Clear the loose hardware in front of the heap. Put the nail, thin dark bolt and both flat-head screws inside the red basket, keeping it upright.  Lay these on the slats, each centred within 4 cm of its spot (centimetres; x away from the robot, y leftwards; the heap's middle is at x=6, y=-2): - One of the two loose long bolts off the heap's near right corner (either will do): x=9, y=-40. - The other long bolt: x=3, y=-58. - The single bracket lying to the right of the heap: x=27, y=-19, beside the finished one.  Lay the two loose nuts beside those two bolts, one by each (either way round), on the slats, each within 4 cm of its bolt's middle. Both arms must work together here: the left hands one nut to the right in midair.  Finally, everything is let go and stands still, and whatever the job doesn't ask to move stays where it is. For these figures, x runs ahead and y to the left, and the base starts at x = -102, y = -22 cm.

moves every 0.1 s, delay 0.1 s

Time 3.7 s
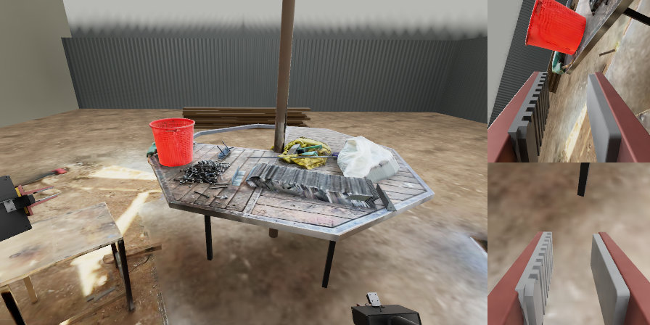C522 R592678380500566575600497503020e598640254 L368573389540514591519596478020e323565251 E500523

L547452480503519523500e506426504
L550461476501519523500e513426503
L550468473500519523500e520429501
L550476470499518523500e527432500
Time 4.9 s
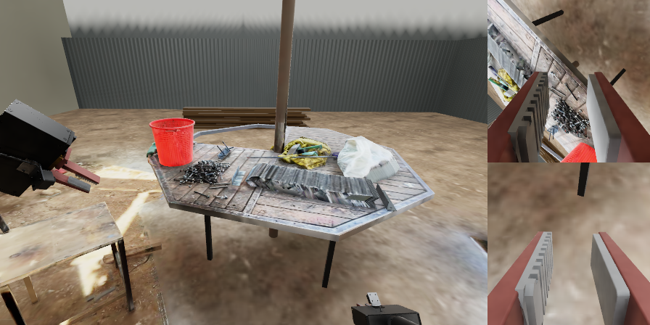C522 R592678380500566575600497503020e598640254 L423555347551576540419558491020e365491250 E500523

L516518464491509518500e552478495
L512518466491508518500e552483495
L509517468491506517500e550487495
L507517469491505516500e548491495
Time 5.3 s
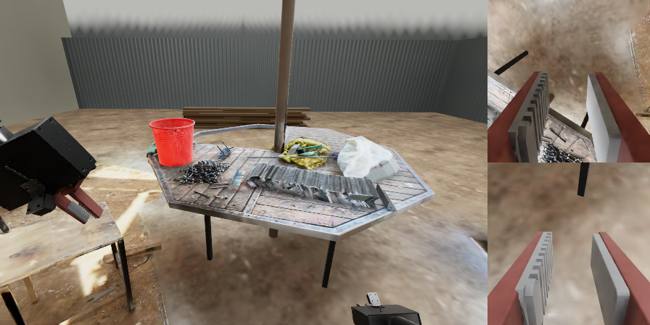C522 R592678380500566575600497503020e598640254 L429563332532592523406534496020e386483248 E500523

L504516471491504515500e545495496
L502514474492503514500e541497496
L501512477493503512500e536500496
L500510480494502510500e532501497
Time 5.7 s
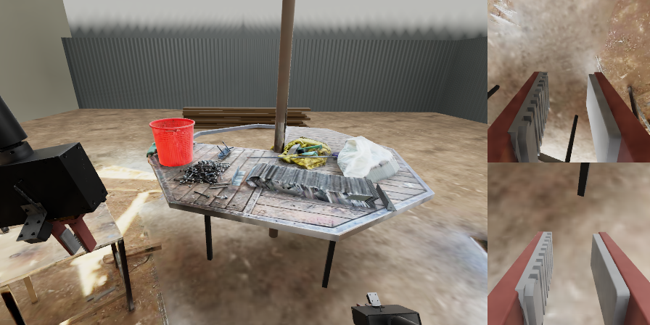C522 R592678380500566575600497503020e598640254 L431568322516598511401516498020e402481246 E500523

L499509483494501509500e528502498
L499507486495501507500e522503499
L500506489496501506500e517502498
L500504492497501504500e512502499
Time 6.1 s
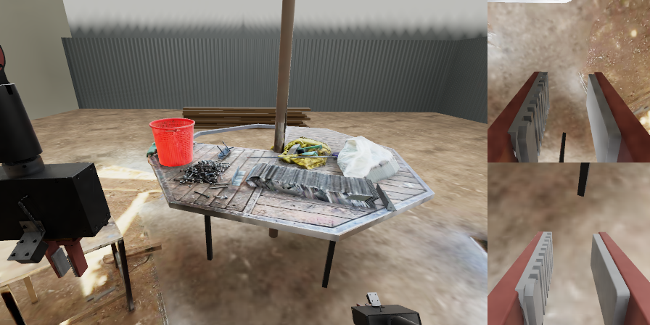C522 R592678380500566575600497503020e598640254 L431572314503600501400503500020e413482245 E500523

L499502495e506501498
L499501498e502500498
hold
hold
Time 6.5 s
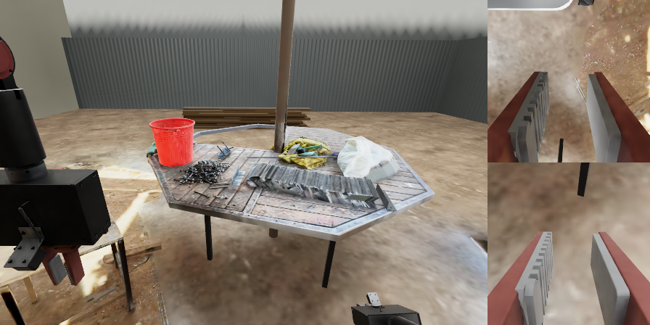C522 R592678380500566575600497503020e598640254 L431573313501600500400501500020e416482245 E500523

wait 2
R503499500e501500500
R514498501501502498500e505500499
R529497501502503495500e511499497
R543494501504504492500e517498494
